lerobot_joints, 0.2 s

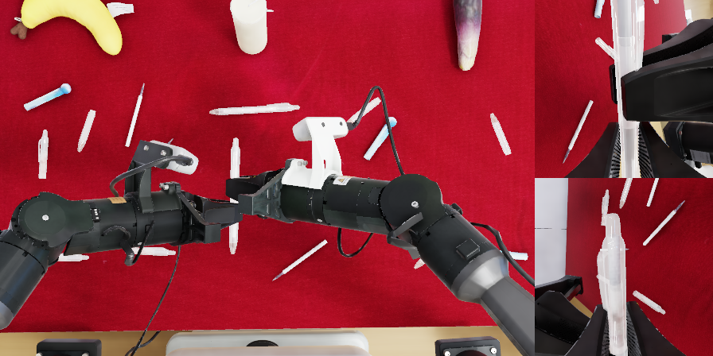R joints 31 99 -55 81 37 -35, 278 29 211, 14 83 -54, 14 -56 -82, 10. L joints -20 90 -46 -71 49 38, 248 41 205, 7 -81 -58, -20 -58 79, 10. Camera 257 -10 853, 5 0 -100, -2 -100 -1
{"right_j1.pos": 30.7, "right_j2.pos": 98.7, "right_j3.pos": -54.9, "right_j4.pos": 81.0, "right_j5.pos": 36.7, "right_j6.pos": -35.0, "right_grip.pos": 10, "left_j1.pos": -20.4, "left_j2.pos": 90.2, "left_j3.pos": -46.1, "left_j4.pos": -70.9, "left_j5.pos": 49.0, "left_j6.pos": 37.9, "left_grip.pos": 10}

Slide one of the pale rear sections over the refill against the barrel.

{"right_j1.pos": 30.1, "right_j2.pos": 99.1, "right_j3.pos": -55.4, "right_j4.pos": 81.7, "right_j5.pos": 37.2, "right_j6.pos": -35.4, "right_grip.pos": 26, "left_j1.pos": -20.0, "left_j2.pos": 90.1, "left_j3.pos": -46.3, "left_j4.pos": -71.3, "left_j5.pos": 48.7, "left_j6.pos": 38.1, "left_grip.pos": 0}
